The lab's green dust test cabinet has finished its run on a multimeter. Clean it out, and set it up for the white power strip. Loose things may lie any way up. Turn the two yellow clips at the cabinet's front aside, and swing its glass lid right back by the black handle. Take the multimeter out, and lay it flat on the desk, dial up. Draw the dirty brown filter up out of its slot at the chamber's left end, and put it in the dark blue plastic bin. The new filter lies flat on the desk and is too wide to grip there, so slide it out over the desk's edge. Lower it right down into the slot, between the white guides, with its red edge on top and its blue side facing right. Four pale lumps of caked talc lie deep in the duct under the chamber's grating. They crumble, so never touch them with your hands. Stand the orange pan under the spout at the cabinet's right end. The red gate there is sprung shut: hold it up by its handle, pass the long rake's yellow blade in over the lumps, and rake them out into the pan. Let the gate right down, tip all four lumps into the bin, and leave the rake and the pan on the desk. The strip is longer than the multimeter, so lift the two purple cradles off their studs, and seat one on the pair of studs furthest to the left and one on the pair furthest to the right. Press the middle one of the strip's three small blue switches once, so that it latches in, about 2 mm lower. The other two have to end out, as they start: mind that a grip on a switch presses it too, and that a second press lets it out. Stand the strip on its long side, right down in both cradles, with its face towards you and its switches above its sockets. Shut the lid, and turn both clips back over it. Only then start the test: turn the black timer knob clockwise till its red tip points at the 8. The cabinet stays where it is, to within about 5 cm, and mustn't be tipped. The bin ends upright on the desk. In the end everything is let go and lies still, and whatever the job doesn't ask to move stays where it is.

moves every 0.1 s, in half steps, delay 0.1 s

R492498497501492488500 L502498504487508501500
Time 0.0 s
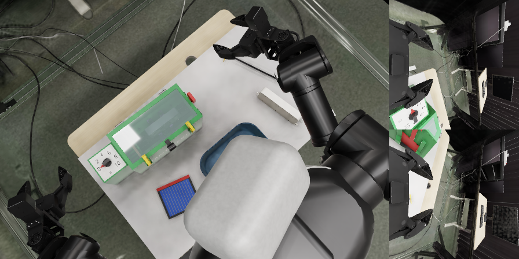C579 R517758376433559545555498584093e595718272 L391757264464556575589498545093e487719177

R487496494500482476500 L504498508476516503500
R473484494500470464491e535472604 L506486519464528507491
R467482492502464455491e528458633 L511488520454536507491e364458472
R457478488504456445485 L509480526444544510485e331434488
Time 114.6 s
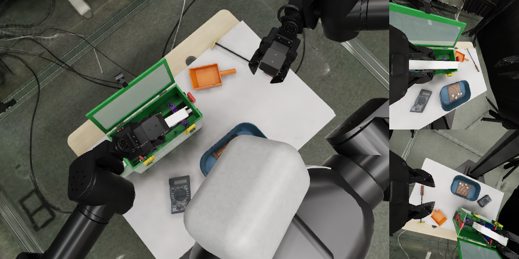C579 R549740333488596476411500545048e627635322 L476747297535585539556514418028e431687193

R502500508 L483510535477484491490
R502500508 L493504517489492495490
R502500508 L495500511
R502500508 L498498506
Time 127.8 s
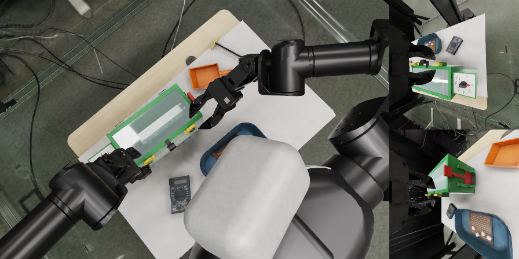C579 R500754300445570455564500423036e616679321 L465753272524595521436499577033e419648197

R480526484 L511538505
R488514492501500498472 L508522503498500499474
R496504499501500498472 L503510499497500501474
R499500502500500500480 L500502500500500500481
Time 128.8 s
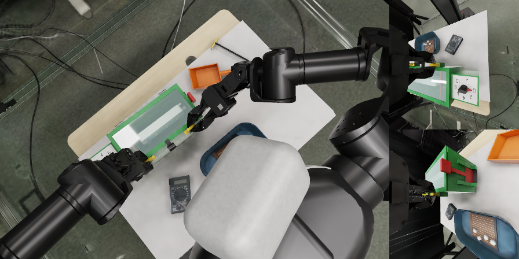C579 R497758297446571455564500423008e614684320 L467759273524595520436500577008e419652200

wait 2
R499500502500516500500 L499500502500484500500
R499500502500530500500 L499500502500470500500
R498500503502546501500 L499500502500454500500
R498500503502560501500 L499500502500442500500
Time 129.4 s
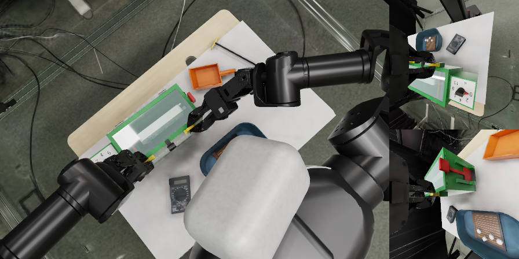C579 R497758297441571461554499416008e615683319 L467759273520595523425500566008e419654200

R500500500500500500500 L500500500500500500500
R500500500500500500500 L500500500500500500500
R502500489 L498500499499484502500
R503500488 L500500500500492500500
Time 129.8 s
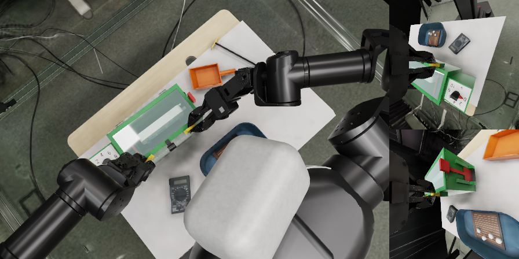C579 R497758297442571461555499416008e615683319 L467759273516595526416500554008e420657198

R504500491
R504500491 Le499492502
R503500492498512499500 L500500500500486500500
R503500492498526499500 L497500501500470500500
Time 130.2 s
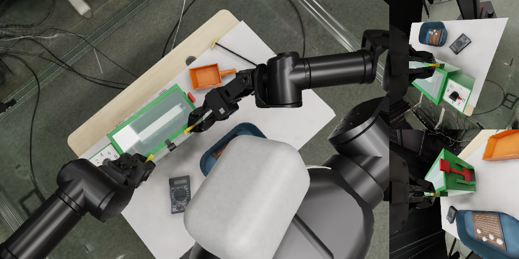C579 R497758298440571463552500415008e616683318 L467759273515595527414500551008e420658198

R503500492497542501500 L497500501500454500500e505534482
R503500492497552501500 L497500501500442500500e507542476
R503500492498564499500 L497500501499430497500
R502500494498572499500 L497500501499422497500
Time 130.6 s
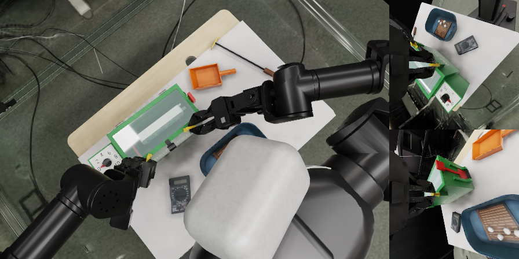C579 R497758298431571486520500402008e620686312 L467759273505595530401500516008e421664195

R501500491497574501500 L498500499500422500500
R501500491497576501500 L498500499500422500500
R501500491496574502500 L500500500500434500500
R501500491496572502500e466568373 L500500500500444500500
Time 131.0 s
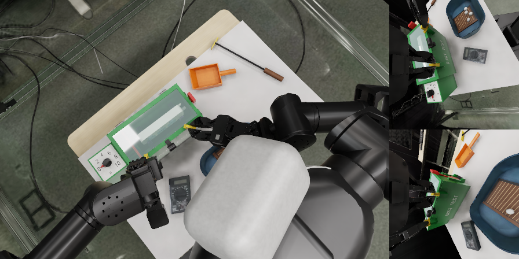C579 R497758299436571530459501409008e619702291 L466759273487595527410500455008e424673191

R501500491496542499500e477532441 L500500500502470501500e515532493
R498502489496510499500e493504503 L500500500501492498500e507516493
R498502492e502492528 Le501504496
R498502492e502490528 Le500500500
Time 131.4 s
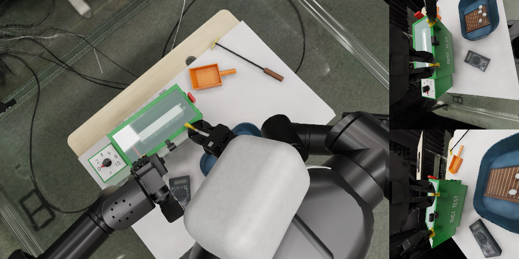C579 R497758299443571541442500419008e616708282 L466759273483595525417500444008e426678190

R498500492e501492527 Le500500500
R498500492e501490527 Le500500500
R498502492e501490527 Le500500500
R498502492e501490527 Le502500501
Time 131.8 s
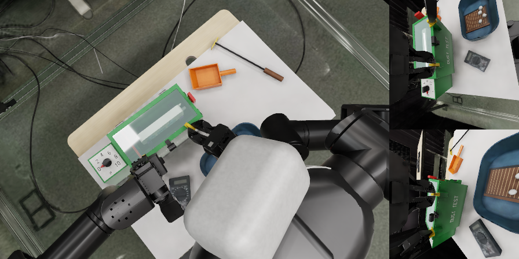C579 R497758299443571541442500418008e615706287 L466759273483595525417500444008e426678190

R498502492e499490526 Le502500501
R498502492499518502500 L499498502502488501500
R498502492499518502500e485516483 L499498502502488501500e505508503
R498502492497506501500e490502508 Le502504504
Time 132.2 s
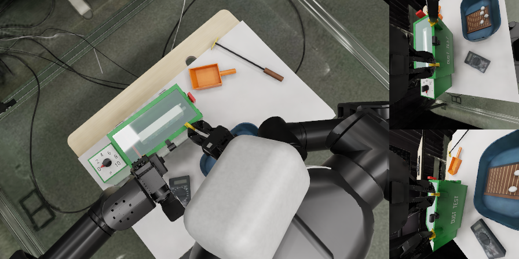C579 R497758300446571545436500423008e614706289 L466759273483595525420501440008e426678190

R498502492e495494525 Le501500503
R498502492e495492525 Le501500503
R498502492e495492525 Le501500503
R498502492e495492525 Le501500503
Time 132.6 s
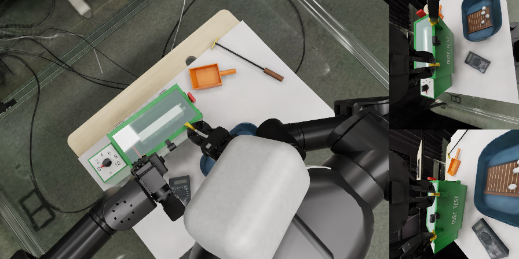C579 R497758300447571546435500424008e613706293 L466759273482595525420501440008e426679190

R498502492e495492525 Le501500503
R498502492e493492524 Le501500503
R498502492e493492524 Le501502503
R498502492e493492524 Le501502503
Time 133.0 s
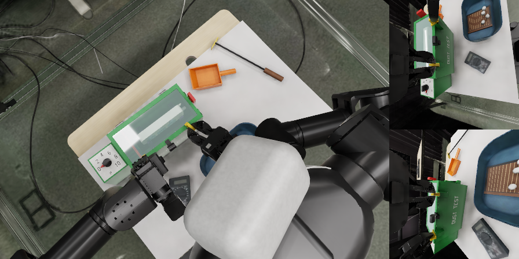C579 R497758300447571546435500424008e612704297 L466759273482595525420501440008e426679190

R498502492e491492523 Le501500503
R498502492e491492523 Le501500503
R498502492
R498502492
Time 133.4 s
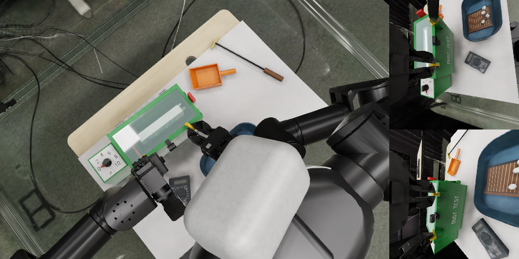C579 R497758300447571546435500424008e610703301 L466759273482595525420500440008e426678190

R498502492
R498502492
R498502492
R498502492
R498502492
R498502492
R498502492
R498502492
R498502492
R498502492
R498502492
R498502492e496496509 Le501500503
R498502492e493492517 Le501500503
R498502492498508499500 L500500500500496500500
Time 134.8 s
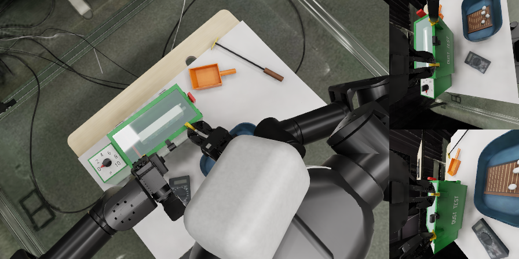C579 R497758300447571546435500424008e610702302 L466759273482595525420500440008e426679190

R498502492498508499500e485510497 Le502504504
R498502492e490498510 Le501502503
R498502492
R498502492
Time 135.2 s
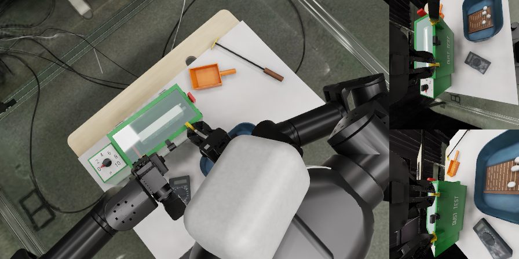C579 R497758300449571548432501427008e608703303 L466759273482595524421501438008e426679190

R498502492
R498502492
R498502492
R498502492
R498502492
R498502492
R498502492
R498502492
R498502492
R498502492
R498502492
R498502492497498501522 L500500500500500500522
R498502492497498501522 L500500500500500500522
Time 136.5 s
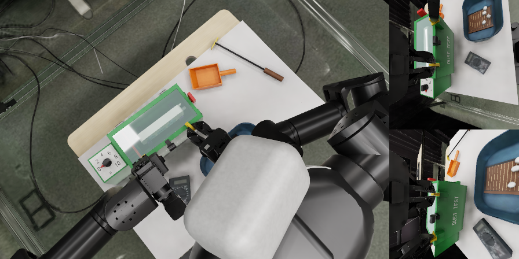C579 R497758299449571548432500427012e607703304 L465759273481595525422500438012e426679191

R499500494499500502517 L504502498498500499517
R499500497499500502507 L505504496498500499507
L504504498
L504504498
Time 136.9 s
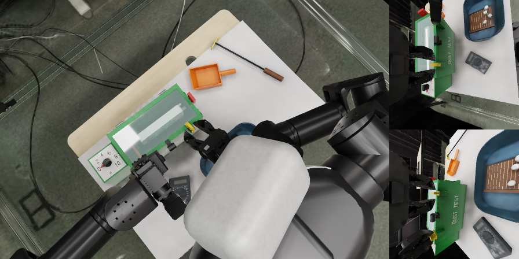C579 R497758299448571548432500427030e607702304 L465759273481595525422500438029e426678191

L504504498
L504504498
R508476513495504497500 L502474494498496496500
R514448529490508493500 L500444493497492493500
R545444562481518489500 L483452500496474485500
R582458578470528484500 L469480503494460477500
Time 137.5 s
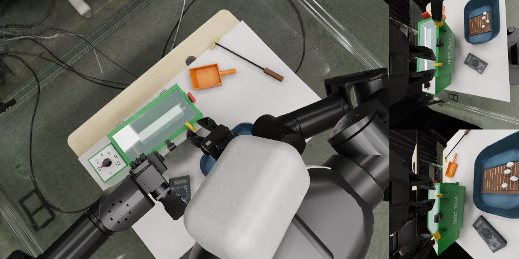C579 R502753302456580541428496431030e610696309 L466752272486597520427503431029e425677189

R604464588466534479500 L454498503493444471500
R607466585466534479500 L451502501491434467500
R608468586467534477500 L448504501490430469500
R609468585465534476500 L447502503491430474500
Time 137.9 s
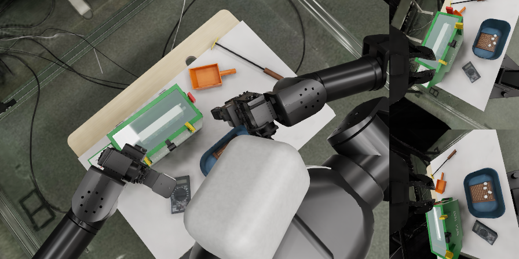C579 R522748315476593526414492450030e620677318 L459752272500599511460510409029e425676186

R605470587467532477500 L448504501490428479500
R600470588471532478500 L448504501491426482500
R578476570478526483500 L446504502490426490500e513526506
R556480556483518489500 L446502502488428497500e513528521
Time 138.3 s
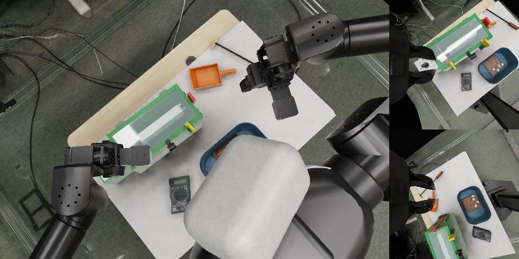C579 R546742330497600502404498474030e627650323 L446753272509599506521504402029e426678186

R528490529492510494500 L454504503491438503500
R506494519 L453504504489448512500
R498496503 L466504503489462512500
R496496502 L476504503493474510500
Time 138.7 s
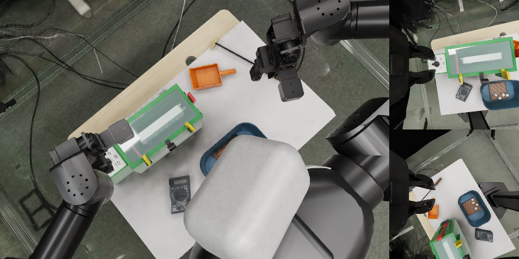C579 R549742333500600498402499478030e627645323 L437754272503600502555500417029e428682191

R496498502 L487502501497488505500
R496498502 Le494488508
R498496503 Le495488504
R498496503
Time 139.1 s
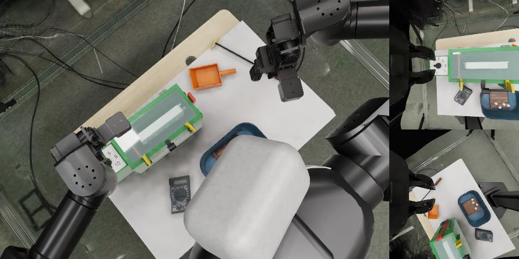C579 R549742333500600498402500478030e627645323 L435754272500600500562500421029e428681195

R498498503
R498498503
R498498503
R498498503
R498498503
R498498503
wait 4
L502520494500498500500
L502538489502496501500
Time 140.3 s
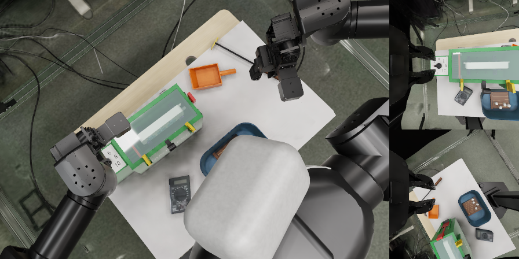C579 R549741334500600499402499478030e627645323 L435755272500600500562500422029e428681195

L502544489
L499540494
L500522500498498499477
L504508501498498499477
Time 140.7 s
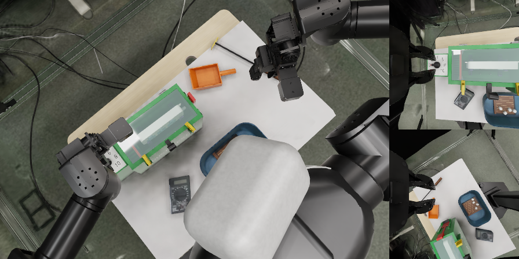C579 R549741334500600499402499478030e627645323 L435762270500600500563500423024e429684194

L501500503500500500484
hold
hold
hold
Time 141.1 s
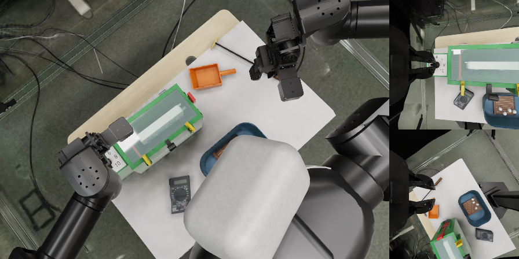C579 R549741334500600499402499478030e627645323 L435762271499600500564500423009e429684194

hold
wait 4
L500502500500514500500
L500502500500530500500
L500500500500548500500
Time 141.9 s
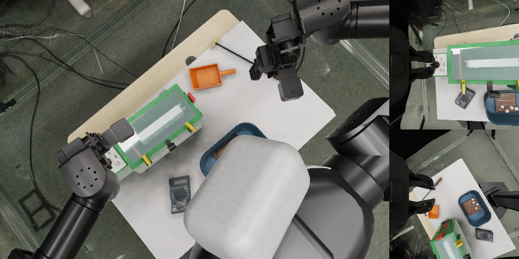C579 R549741334500600499402499478030e627645323 L435762271500600500555500417009e428683192

L500500500500560500500
L500500500500572500500
L500500500500580500500
L500500500500582500500
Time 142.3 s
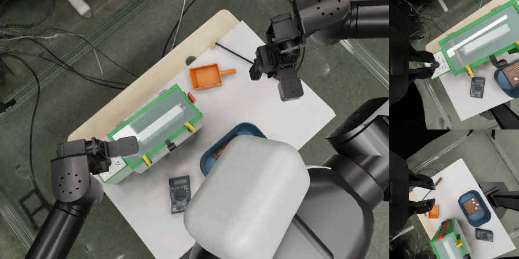C579 R549741334500600499402499478030e627645323 L435762271500600500506500400009e425677189

L499500497500582500500
L498500499500582500500
L498500499500582500500
L498502499499582502500e498490535
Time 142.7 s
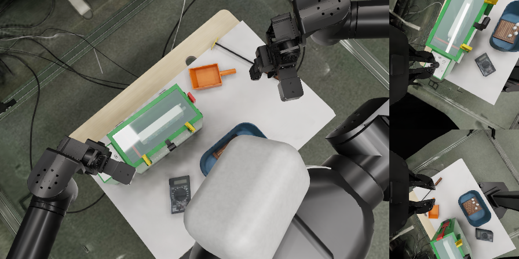C579 R549741334500600499402499478030e627645323 L435762271500600501447500415009e423672191

L498502499499582502500e501492544
L500500500498582499500
L498500499497582501500
L498500499499582502500
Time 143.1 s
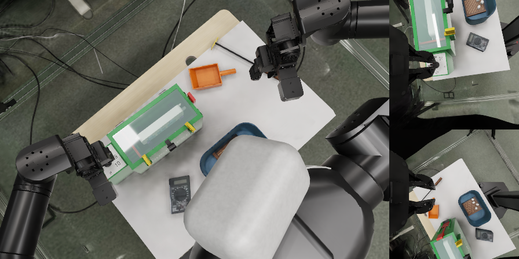C579 R549741334500600499402499478030e627645323 L435762271500600501411500455009e423670199

L500500500499582502500
L500500500497564501500
L500500500499546502500
L502500501500542500500
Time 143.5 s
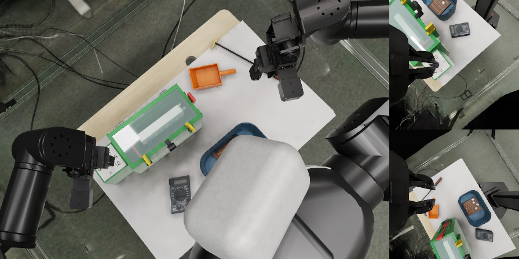C579 R549741334500600499402499478030e627645323 L435762271500600500400500509009e424666208

L502500501500542500500e492460509
L500500500501542503500e489446509
L498500499501542503500
L501500498500542500500
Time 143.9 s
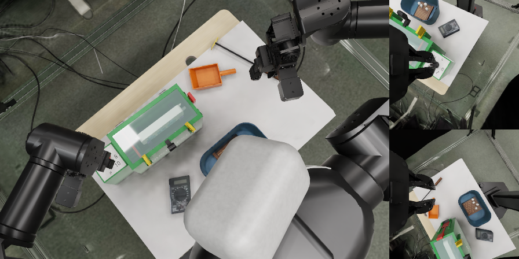C579 R549741334500600499402499478030e627645323 L435762271500600500408500538009e423659209

L501500498500542500500
L501500498502548501500
L501502498501554503500
L499502497499544502500e498458503
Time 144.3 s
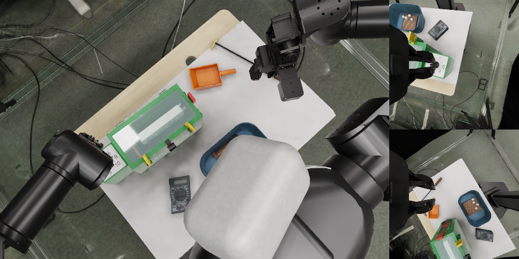C579 R549741334500600499402499478030e627645323 L435762271500600500426500567009e422652210

L499500497500534500500
L499500497500518500500
hold
hold
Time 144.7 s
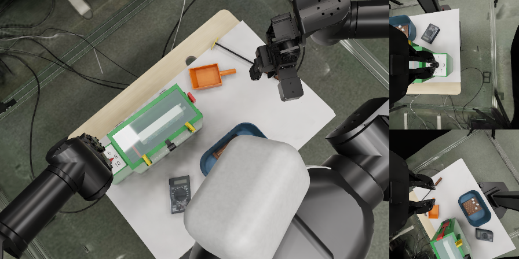C579 R549741334500600499402499478030e627645323 L435762271500600500436500577009e421648210

hold
L500502500500502500525
L500502500500500500525
L502500501500500500519
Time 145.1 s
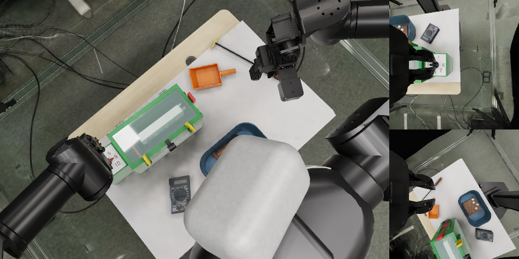C579 R549741334500600499402499478030e627645323 L435762271500600500436500577020e421647210

L502500501500500500508
hold
hold
hold
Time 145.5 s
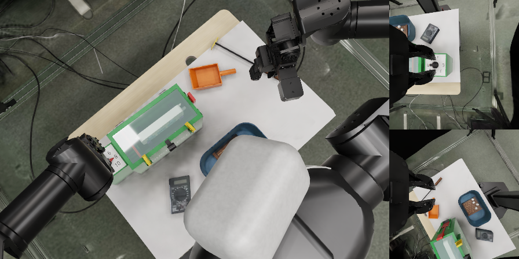C579 R549741334500600499402499478030e627645323 L435763271500600500436500577033e421646209

hold
L502476501
L502454501
L499434504
L498426503
L498436503
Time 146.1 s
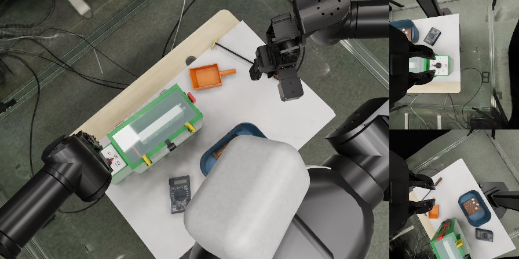C579 R549741334500600499402499478030e627645323 L435753270500600499436501577033e421642208

L498450503
L500474500
L499490502
hold
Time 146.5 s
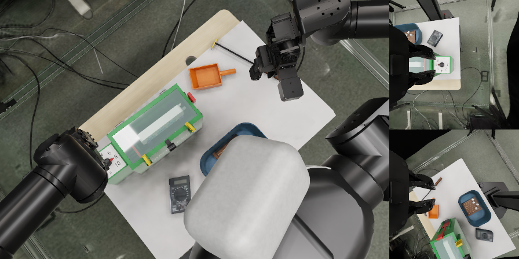C579 R549741334500600499402499478030e627645323 L435745271500600500436500577033e421637206

hold
hold
hold
hold
